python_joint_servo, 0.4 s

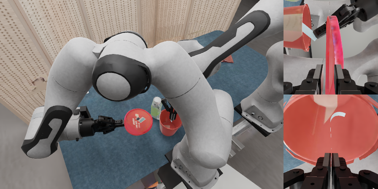R joints 86 7 -23 -138 57 139 15, 157 241 154, -40 36 -85, -67 -74 0, 2. L joints 36 42 20 -104 -19 53 46, 238 468 182, -40 -92 -3, -1 -3 100, 12. Camera -70 548 793, 51 -32 -80, -53 -85 0
right.servo_j([1.507, 0.126, -0.393, -2.404, 0.994, 2.421, 0.264])
right.gripper.move(0.002)
left.servo_j([0.625, 0.731, 0.355, -1.809, -0.340, 0.933, 0.808])
left.gripper.move(0.012)

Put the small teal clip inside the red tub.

right.servo_j([1.499, 0.240, -0.371, -2.379, 1.124, 2.445, 0.140])
right.gripper.move(0.000)
left.gripper.move(0.000)
